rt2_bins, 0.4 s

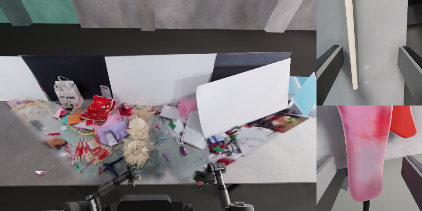R 341 -405 23, 0 1 -100, -23 -97 -1, 53. L 367 135 14, 1 0 -100, -99 13 -1, 44. Camera -44 -30 1373, 67 -2 -74, -2 -100 2

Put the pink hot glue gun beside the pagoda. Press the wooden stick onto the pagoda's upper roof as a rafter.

0 128 128 129 128 128 128 89 128 127 128 128 128 128 115
